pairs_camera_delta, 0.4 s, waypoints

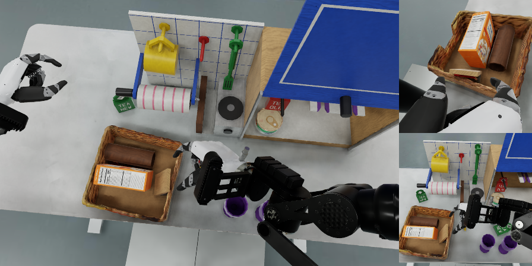R -46 85 654, -75 43 50, -17 -86 47, 63, tips -3 127 206, 1 192 208, -19 118 166, -41 124 160, -62 131 156. L -301 -128 658, 80 -27 53, -27 -96 -7, 31, tips 13 118 202, 14 169 216, 27 115 170, 49 119 164, 70 124 158. Camera 757, 1 -32 -95

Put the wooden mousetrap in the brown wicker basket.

R: position x=-22 y=+18 z=+16 rotation rx=-0.5 ry=-0.1 rz=-0.2 grip=+5 thumb thumb_x=+0 thumb_y=+0 thumb_z=+0 index index_x=+0 index_y=+0 index_z=+0 middle middle_x=+0 middle_y=+0 middle_z=+0 | L: position x=+0 y=+0 z=+0 grip=+4 thumb thumb_x=+0 thumb_y=+1 thumb_z=+0 index index_x=+0 index_y=-1 index_z=+0 middle middle_x=+0 middle_y=+0 middle_z=+0
